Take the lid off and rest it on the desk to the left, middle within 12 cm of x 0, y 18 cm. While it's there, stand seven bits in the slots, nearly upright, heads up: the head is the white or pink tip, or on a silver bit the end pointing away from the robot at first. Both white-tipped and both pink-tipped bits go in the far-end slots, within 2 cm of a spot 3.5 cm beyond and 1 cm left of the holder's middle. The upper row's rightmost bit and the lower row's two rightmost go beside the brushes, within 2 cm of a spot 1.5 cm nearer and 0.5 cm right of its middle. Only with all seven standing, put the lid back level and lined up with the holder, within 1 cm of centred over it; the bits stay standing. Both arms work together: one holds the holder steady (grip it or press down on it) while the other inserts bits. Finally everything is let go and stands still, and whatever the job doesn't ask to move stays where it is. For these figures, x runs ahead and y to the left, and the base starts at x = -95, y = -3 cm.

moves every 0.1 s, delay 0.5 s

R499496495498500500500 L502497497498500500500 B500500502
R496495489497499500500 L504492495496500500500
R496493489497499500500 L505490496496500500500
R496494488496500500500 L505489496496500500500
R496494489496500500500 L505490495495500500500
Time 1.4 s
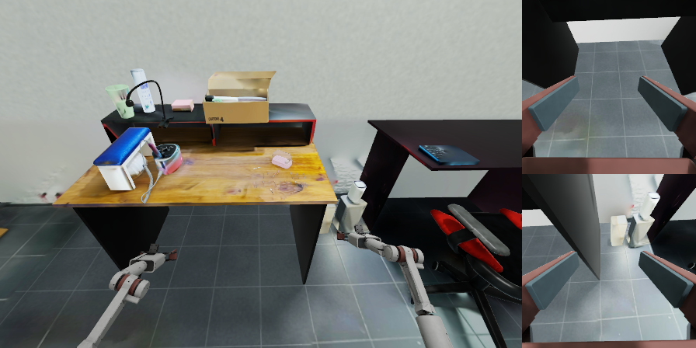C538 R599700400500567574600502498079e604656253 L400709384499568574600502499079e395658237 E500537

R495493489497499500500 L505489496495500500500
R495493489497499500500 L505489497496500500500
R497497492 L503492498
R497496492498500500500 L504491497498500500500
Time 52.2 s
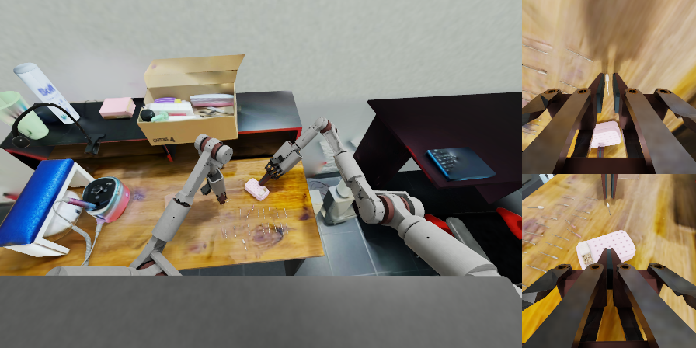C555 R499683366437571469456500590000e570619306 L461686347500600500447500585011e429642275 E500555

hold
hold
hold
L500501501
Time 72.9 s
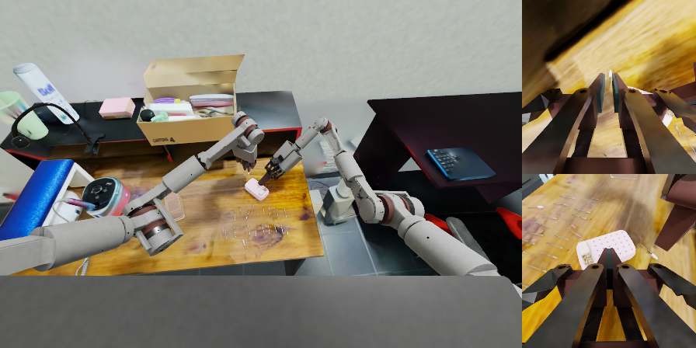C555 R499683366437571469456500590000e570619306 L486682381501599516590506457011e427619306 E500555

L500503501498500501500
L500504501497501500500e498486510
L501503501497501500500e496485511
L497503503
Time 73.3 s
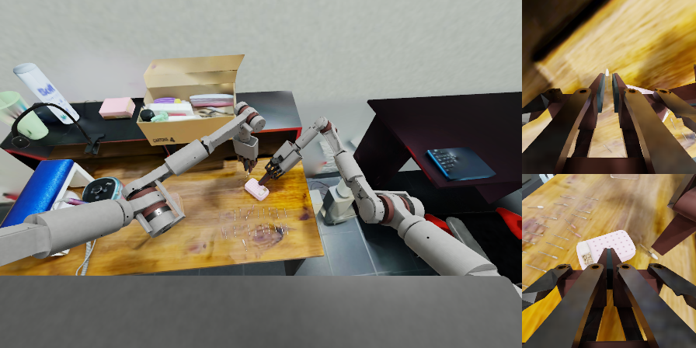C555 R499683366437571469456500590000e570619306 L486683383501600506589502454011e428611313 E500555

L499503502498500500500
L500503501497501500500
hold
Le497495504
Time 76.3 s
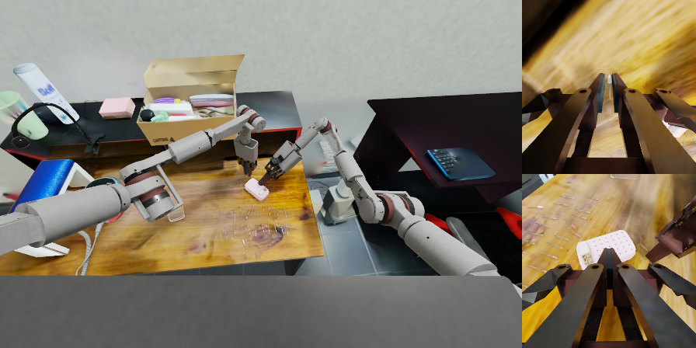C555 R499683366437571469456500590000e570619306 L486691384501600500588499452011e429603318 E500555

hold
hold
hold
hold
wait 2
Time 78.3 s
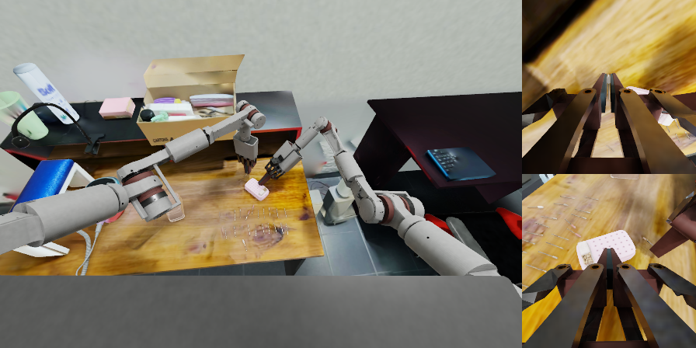C555 R499683366437571469456500590000e570619306 L486686383500600500588499453005e426604318 E500555

L500495498509498499500
L499496499509498499500
L500496499509498499500
L500495499509498498500e494523483
L499495499509497498500e496525480
L501497496508497498500
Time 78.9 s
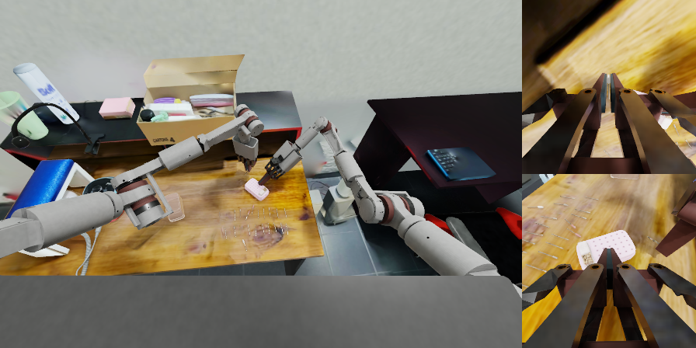C555 R499683366437571469456500590000e570619306 L486683384501599514590505457005e421611315 E500555

L501496498509498499500
L499496498509498499500
L500496497509498498500e499521478
L499496497510498498500e502524474
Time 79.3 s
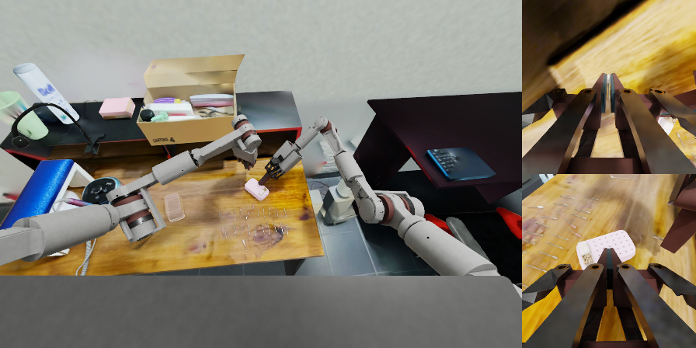C555 R499683366437571469456500590000e570619306 L486681384503596528592509462005e416619310 E500555

L499499495508497498500
L500499497504498499500
L500501498
hold
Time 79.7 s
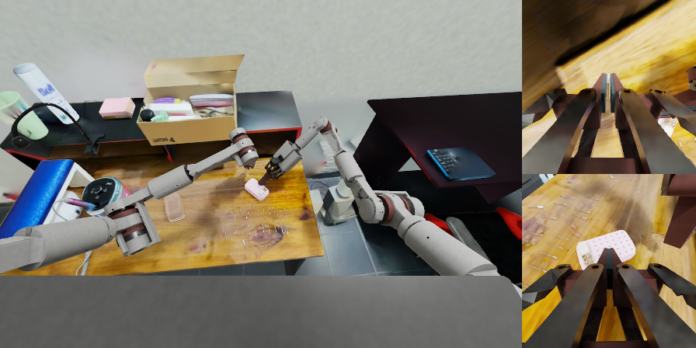C555 R499683366437571469456500590000e570619306 L485678384503591542593513467005e413626304 E500555

hold
L500497499505499499500
L500495499509498498500
L500497496509498497500e500519473
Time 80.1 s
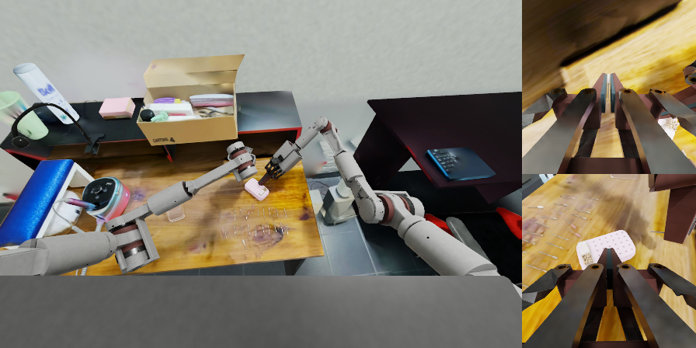C555 R499683366437571469456500590000e570619306 L485677383503588548594513470005e412632297 E500555

L499497496509498498500e504522468
L500499493508498498500
L500497495509498497500
L499498495509498497500e501516470
L499498495509498498500e505517466
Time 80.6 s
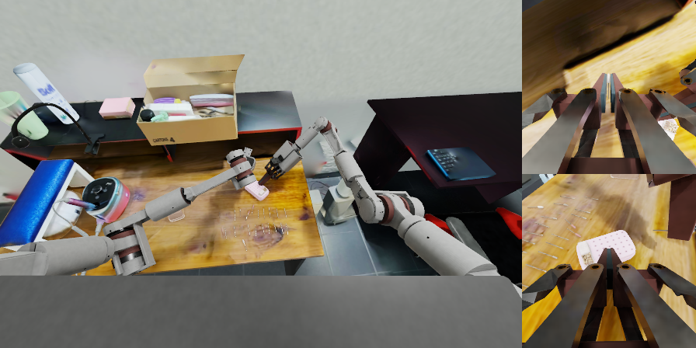C555 R499683366437571469456500590000e570619306 L485676383504581558595514474005e411635293 E500555

L499500492508498498500
L499497494509498497500
L499498495509499497500e502512469
L499498495509499498500e506512465
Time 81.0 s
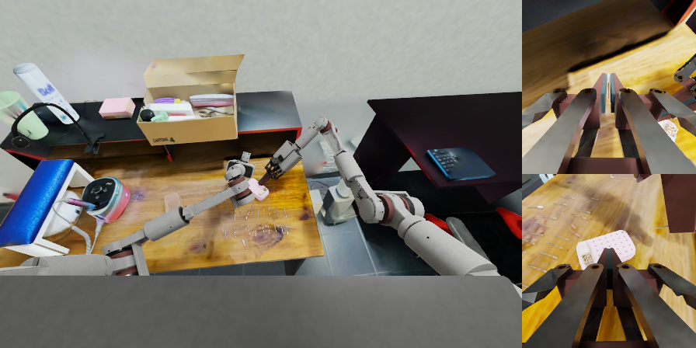C555 R499683366437571469456500590000e570619306 L485674382505572569597514479005e410642282 E500555

L499499493508498497500
L499498494508498497500
L500499497505499499500e503504483
L500502498e506502489
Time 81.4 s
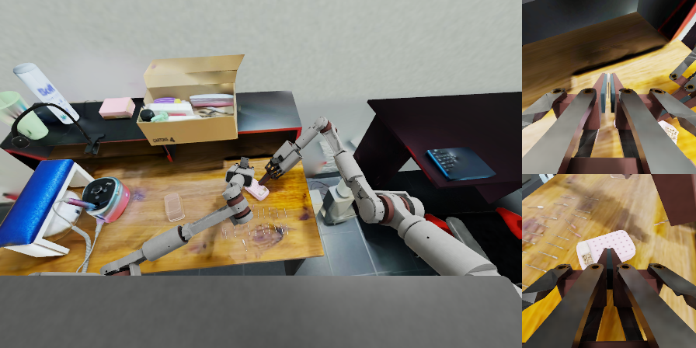C555 R499683366437571469456500590000e570619306 L485672380506562578598512483005e410647272 E500555

hold
hold
hold
L500498498504499499500
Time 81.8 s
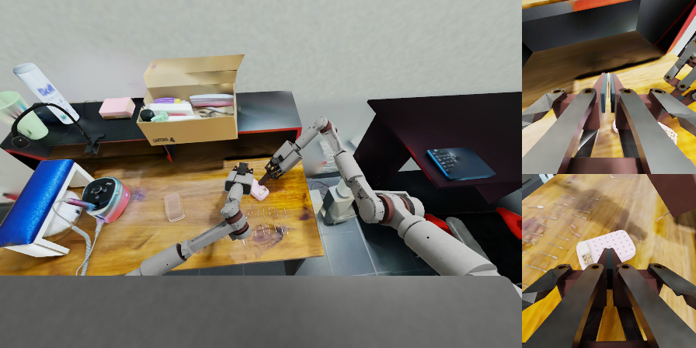C555 R499683366437571469456500590000e570619306 L485670378506551586598511486005e410650262 E500555

L499496496507499497500
L498497495508499497500
L498498494509499497500e503505471
L499498494508499497500e506505468
L498500493507498497500
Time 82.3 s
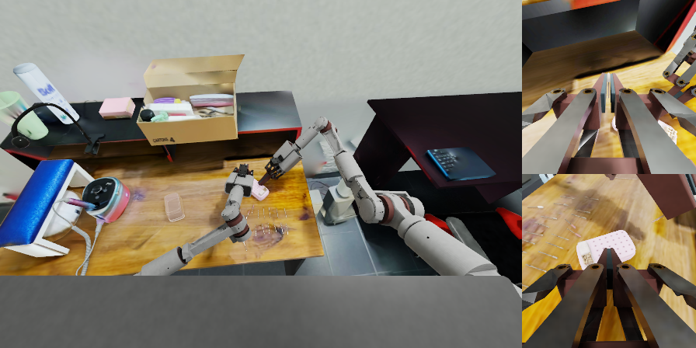C555 R499683366437571469456500590000e570619306 L484669379506549587599510488005e410651258 E500555

L498498494509499497500
L499497494509500497500
L499497494508500498500e500501482
L499498494509499498500e502501481
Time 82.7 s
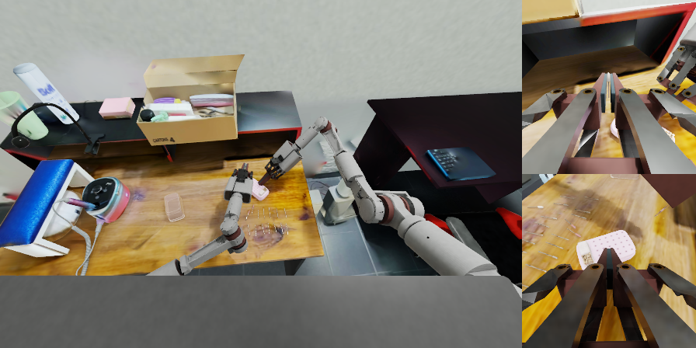C555 R499683366437571469456500590000e570619306 L484669376507537593599506490005e409653250 E500555

L497500493508499497500
L500500493508500497500
L502503497505500499500
L503507500e508500493
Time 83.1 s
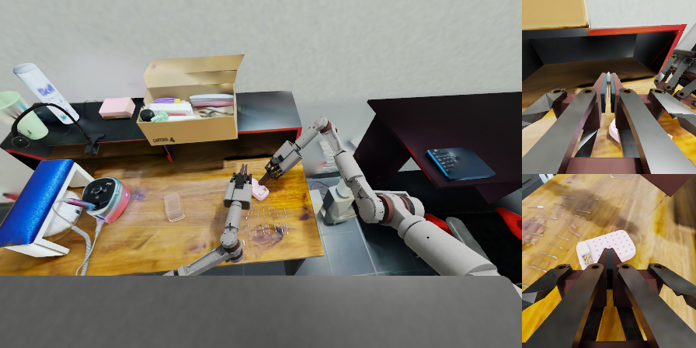C555 R499683366437571469456500590000e570619306 L484666374508523597600503491005e407654245 E500555

L503506500e510500491
L502506499
L503505499
L503504500
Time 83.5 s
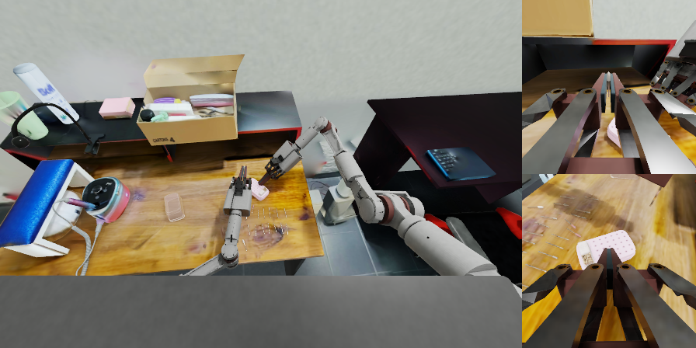C555 R499683366437571469456500590000e570619306 L484667372507513599600499493005e407654241 E500555

L502504500
L502503500
L502504500
L502504500
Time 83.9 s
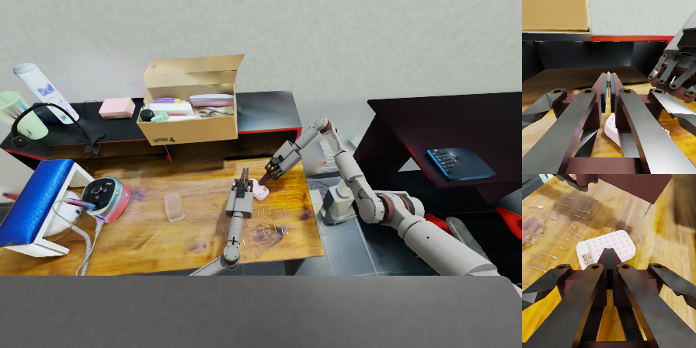C555 R499683366437571469456500590000e570619306 L485669371508512599600500492005e408654240 E500555

L502503500e506500497
L502503500e506500497
L501504500
L502504500
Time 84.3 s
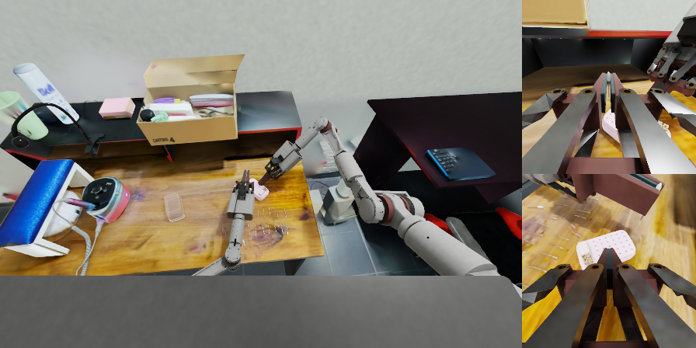C555 R499683366437571469456500590000e570619306 L486671371508513599600500492005e409654240 E500555

L502504500
L502504500
L501502500
hold
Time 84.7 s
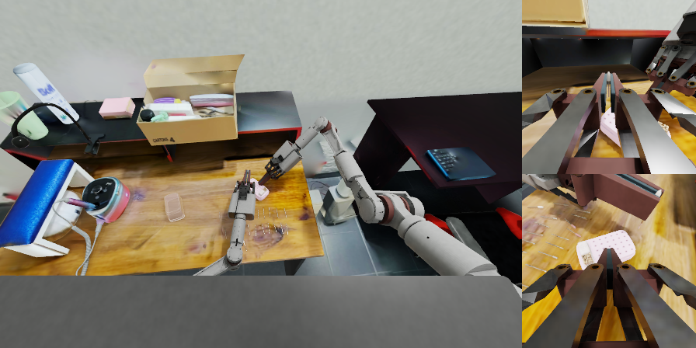C555 R499683366437571469456500590000e570619306 L487672371508512599600500492005e411654240 E500555

hold
hold
hold
L502501500
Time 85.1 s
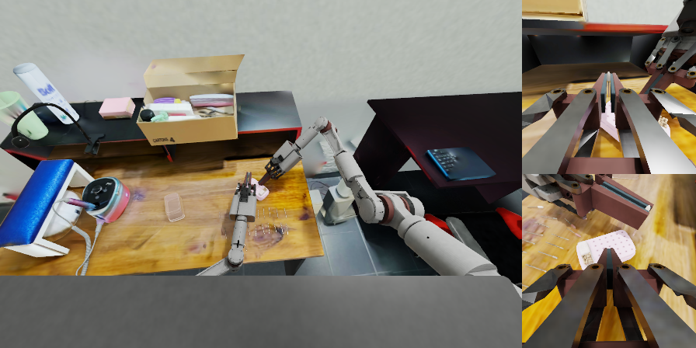C555 R499683366437571469456500590000e570619306 L488674371508513599600500492005e411654240 E500555

L503502500
L504502500
L504501501
L502502501
L500503500
L500502500
hold
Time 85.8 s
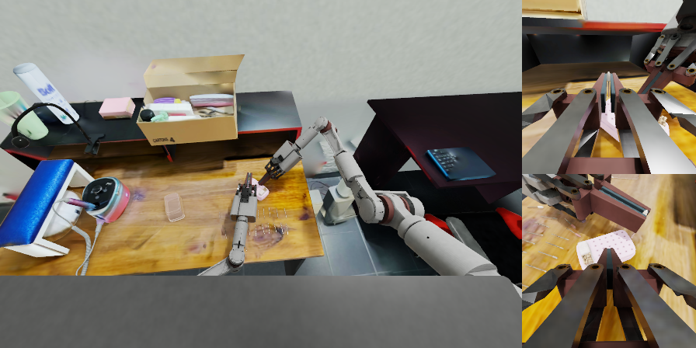C555 R499683366437571469456500590000e570619306 L489675371508513599600500492005e412654240 E500555

hold
hold
hold
L501501500
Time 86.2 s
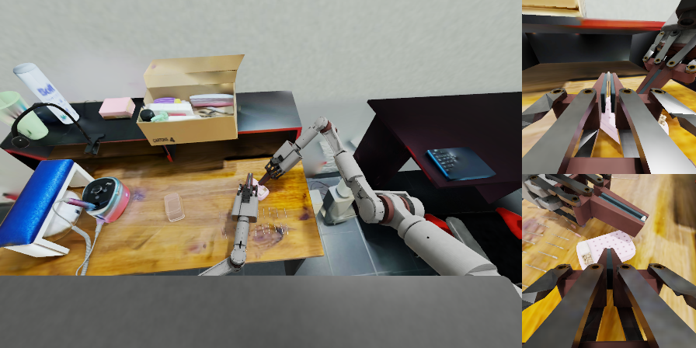C555 R499683366437571469456500590000e570619306 L489676371508513599600500492005e412654241 E500555

L501502500
L501503500
L501502500
hold
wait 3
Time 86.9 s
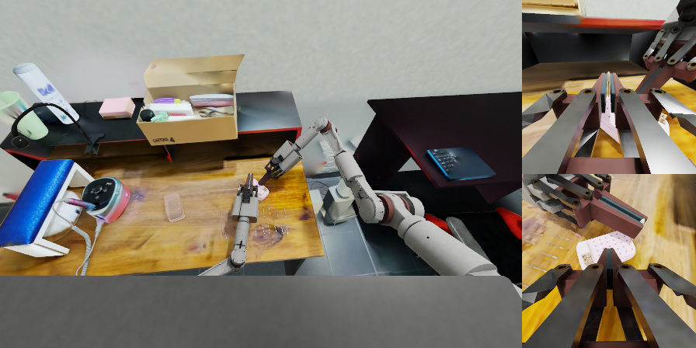C555 R499683366437571469456500590000e570619306 L489677371508513599600500492005e413654241 E500555

L501500500
hold
L500501500
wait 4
L500501500
L500503500
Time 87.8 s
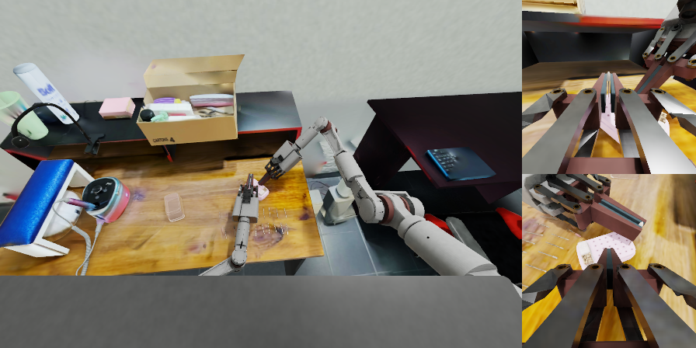C555 R499683366437571469456500590000e570619306 L490677371508513599600500492005e413654241 E500555

L500503500
L500502500
L500503500
L500503500
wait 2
